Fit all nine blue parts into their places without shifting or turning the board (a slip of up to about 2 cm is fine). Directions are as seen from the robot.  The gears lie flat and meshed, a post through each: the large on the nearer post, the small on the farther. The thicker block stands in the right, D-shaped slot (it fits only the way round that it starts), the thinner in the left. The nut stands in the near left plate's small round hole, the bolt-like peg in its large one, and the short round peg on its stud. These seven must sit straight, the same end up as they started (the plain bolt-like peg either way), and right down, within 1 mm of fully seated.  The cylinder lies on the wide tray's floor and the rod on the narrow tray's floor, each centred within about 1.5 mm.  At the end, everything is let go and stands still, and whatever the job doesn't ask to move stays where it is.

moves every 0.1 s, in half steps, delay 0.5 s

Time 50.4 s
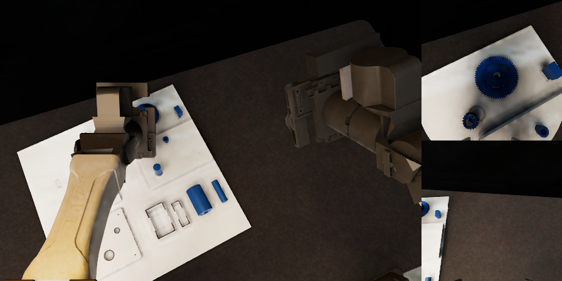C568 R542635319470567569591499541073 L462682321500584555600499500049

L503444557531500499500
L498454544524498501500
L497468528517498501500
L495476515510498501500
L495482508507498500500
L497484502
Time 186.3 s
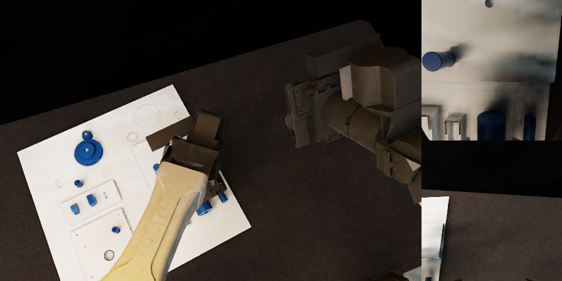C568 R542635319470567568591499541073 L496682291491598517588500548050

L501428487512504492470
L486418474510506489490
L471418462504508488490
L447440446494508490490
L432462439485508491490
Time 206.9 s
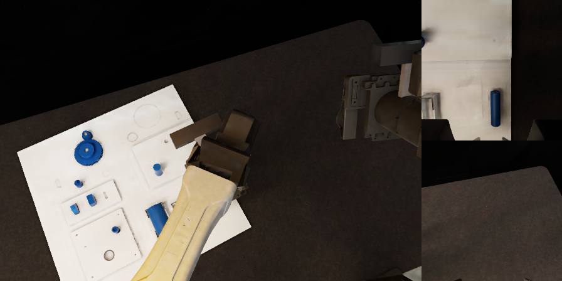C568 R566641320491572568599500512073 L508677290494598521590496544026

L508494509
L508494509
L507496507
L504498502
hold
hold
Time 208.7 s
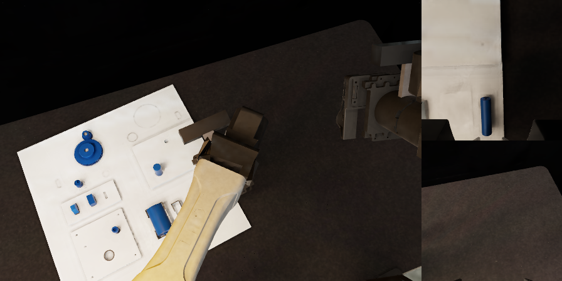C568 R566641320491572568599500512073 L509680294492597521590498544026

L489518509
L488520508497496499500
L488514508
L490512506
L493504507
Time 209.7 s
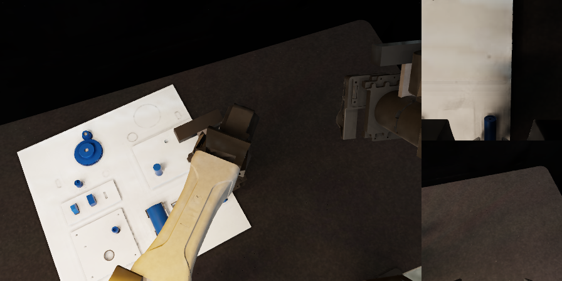C568 R566641320491572568599500512073 L507685296490598518589500546026

hold
hold
hold
hold
hold
L501500497498500501474
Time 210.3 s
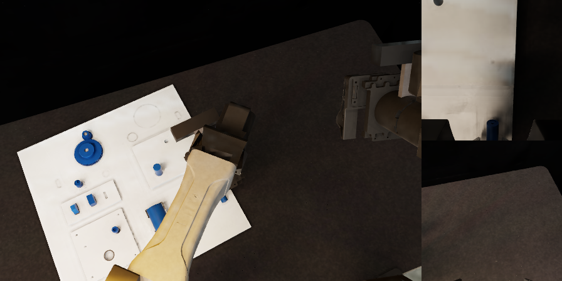C568 R566641320491572568599500512073 L506685297491598519588500547026

L499500498498500501474
L498486497502500499488
L499474498504500500489
L498448497510502496489
L500420496516502495489
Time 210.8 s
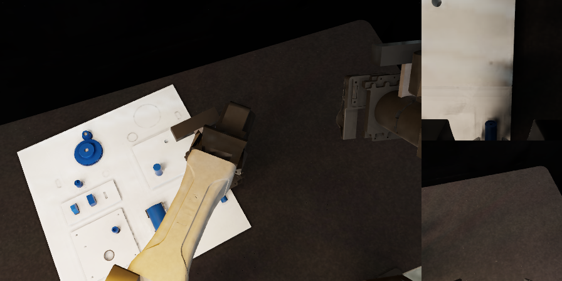C568 R566641320491572568599500512073 L506685297491598519588499547013

L496400490518504491490
L491388487519506488490
L469416470508506490490
L445450455496506493490
L424480444486506497490
L415494441482506497490
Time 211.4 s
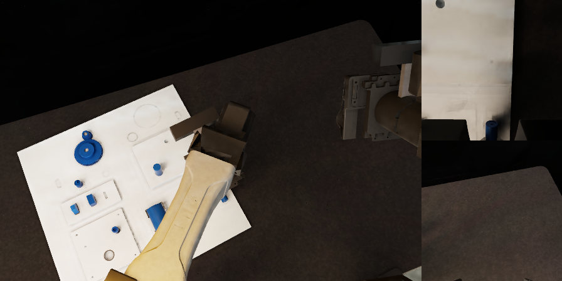C568 R566641320491572568599500512073 L506680297493597522588496547011

L436490448486506497490
L449486454489506498490
L458484460492506498490
L463496464490506499490
L470508467487506499490
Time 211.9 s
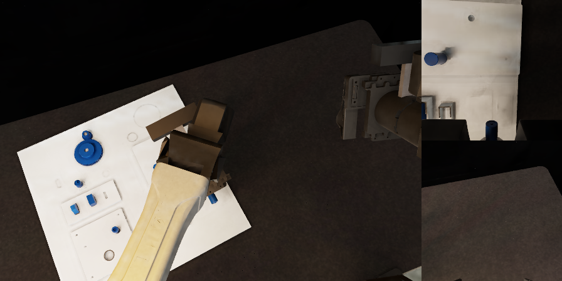C568 R566641320491572569599500512073 L497671291497598522587492548011

L478508476488504500490
L487512480489506502490
L494518483489506502490
L495524484488506503490
L496528486487504501490
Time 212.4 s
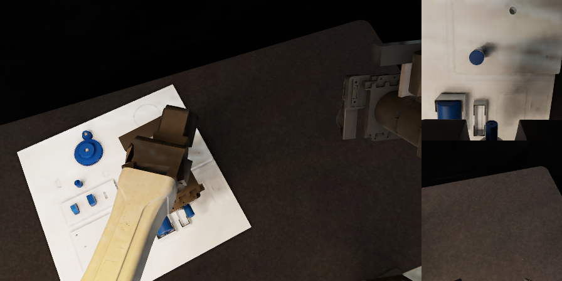C568 R566641320491572569599500512073 L488673286498599514587494549011

L496526486488504503490
L495520489489504502490
L496516490492504503490
L496514493494504502490
L496510493494504502490
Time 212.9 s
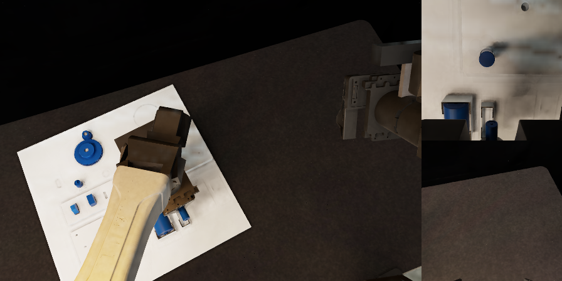C568 R566641320491572569599500512073 L487676285498599510587497549011

L496506493496504500490
L497504495
L497500495
L497500495
L497500495
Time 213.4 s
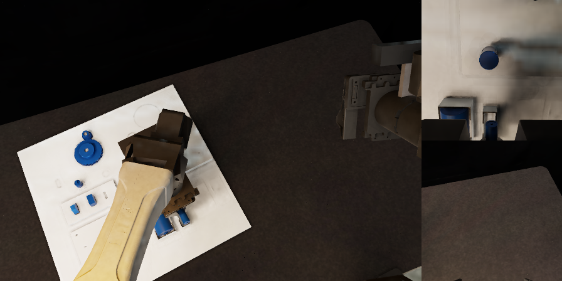C568 R566641320491572569599500512073 L487679284498600506587499549011

L497500495
L497500495
L496500498
hold
hold
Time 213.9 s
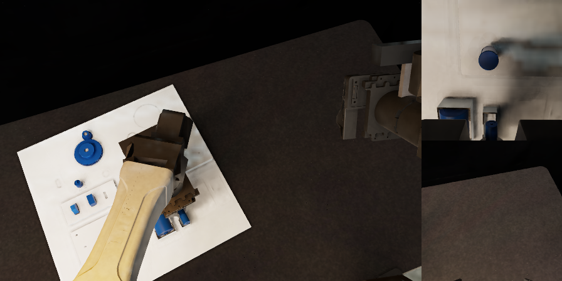C568 R566641320491572569599500512073 L487679284498600506588499548011

hold
hold
hold
L504506502498500501490
L504510502
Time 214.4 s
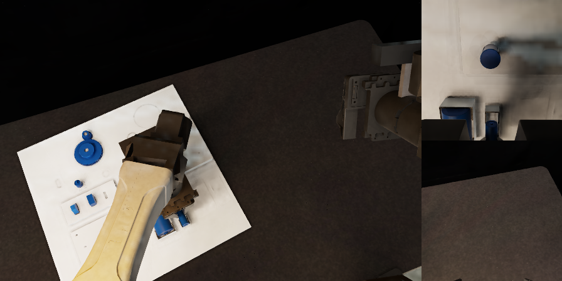C568 R566641320491572569599500512073 L486680284498600505588500547011

L504514502496502500490
L503514501
L504510502
L502508503500500500490
L498506511502500503490
L492506517505498504490
L491502523507498503490
L489500524509496504490
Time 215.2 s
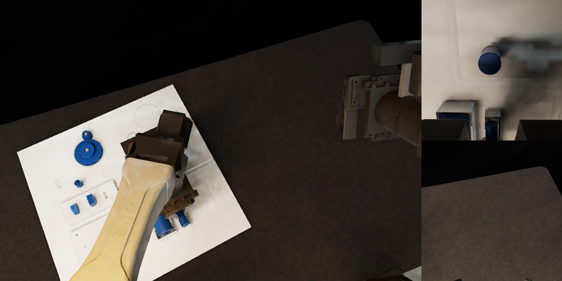C568 R566641320491572569599500512073 L486682284498600502588501547011

L489500535515496505490
L491502541518498505490
L491502541518498505490
L494502535525498510490
L497502528531500511490
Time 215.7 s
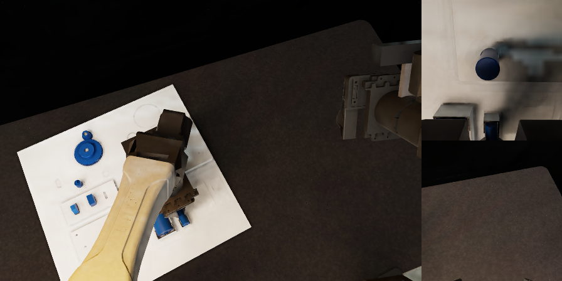C568 R566641320491572569599500512073 L486683285498600502588501547011

L497502528532500513490
L491502527531498516490
L492502524530496517490
L493504519526496514490
L494504513522496512490
L495504510518496510490
L495506508514498510490
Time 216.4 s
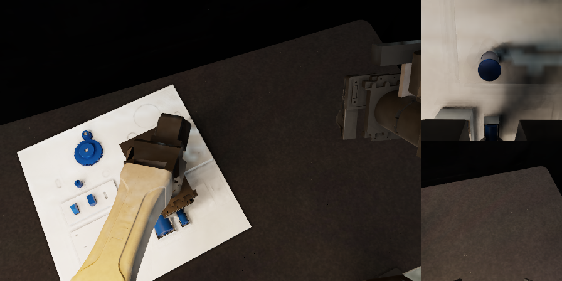C568 R566641320491572569599500512073 L486683285496600509588499547011

L497506507510498508490
L496506505509498506490
L496506505509496506490
L496506505509496506490
L496506505509496506490
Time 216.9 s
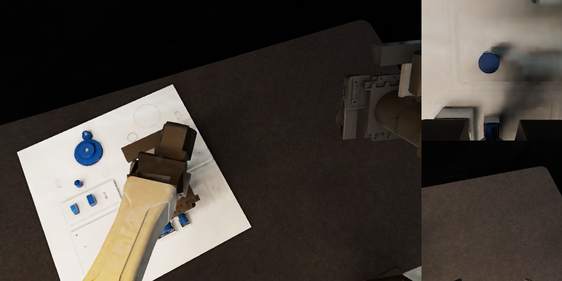C568 R566641320491572569599500512073 L486683285493598516589499546011

L496506505506498506490
L496506505506496506490
L496506505506496506490
L496506505506496506490
L496506505506498506490
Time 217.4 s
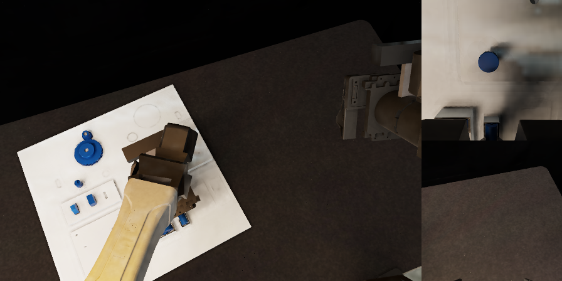C568 R566641320491572569599500512073 L486683285492598517589499546011

L496506505506498506490
L496506505506498506490
L497502502504498502490
L497498499499500498490
L498496501499500498514
L502494499501500497511
L503488501503500498511
L503480501
